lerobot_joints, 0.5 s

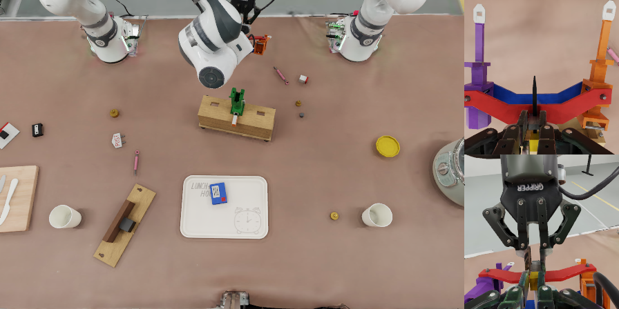R joints 62 20 -7 -112 56 95 -136, 112 17 211, -84 19 -51, 23 97 0, 11. L joints -71 -2 -23 -138 42 133 70, 72 27 196, 49 -11 -86, 22 98 0, 14. Camera 852 20 1050, -33 -2 -94, -1 100 -2
{"right_j1.pos": 61.9, "right_j2.pos": 20.5, "right_j3.pos": -7.2, "right_j4.pos": -111.5, "right_j5.pos": 56.0, "right_j6.pos": 94.9, "right_j7.pos": -136.1, "right_grip.pos": 13, "left_j1.pos": -71.0, "left_j2.pos": -2.4, "left_j3.pos": -22.9, "left_j4.pos": -137.6, "left_j5.pos": 41.6, "left_j6.pos": 132.6, "left_j7.pos": 69.7, "left_grip.pos": 17}

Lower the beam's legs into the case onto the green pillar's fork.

{"right_j1.pos": 62.6, "right_j2.pos": 20.6, "right_j3.pos": -6.6, "right_j4.pos": -112.3, "right_j5.pos": 56.3, "right_j6.pos": 96.2, "right_j7.pos": -137.0, "right_grip.pos": 0, "left_j1.pos": -71.0, "left_j2.pos": -2.4, "left_j3.pos": -22.8, "left_j4.pos": -137.7, "left_j5.pos": 41.7, "left_j6.pos": 132.6, "left_j7.pos": 69.7, "left_grip.pos": 0}
